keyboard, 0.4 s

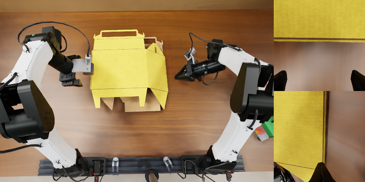R 182 747 308, -76 65 -5, 65 76 1, 0. L -237 707 293, 26 96 -2, 5 -3 -100, 77. Camera 791, 0 95 31, 100 0 0

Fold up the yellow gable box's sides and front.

R> a20 f16 w8 i2 q1 L> d16 f15 s4
